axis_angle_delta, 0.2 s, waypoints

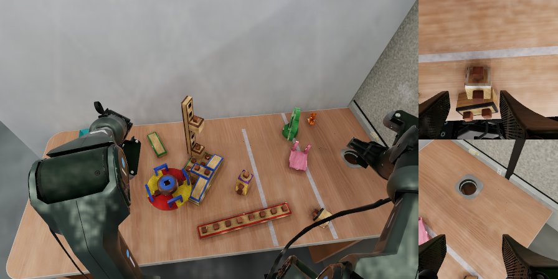R 194 -367 197, 36 -39 -85, -75 -67 -1, 56. L 335 312 60, 2 49 -87, -100 4 0, 51. Camera -31 33 657, 59 -6 -80, -10 -100 0

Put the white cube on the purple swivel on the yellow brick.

right position: 0.0 0.0 0.0; rotation: 0.82 -0.52 0.25 0.3; gripper: 5.7
left position: -0.2 0.2 -0.4; rotation: 0.39 0.82 -0.42 0.7; gripper: 5.3
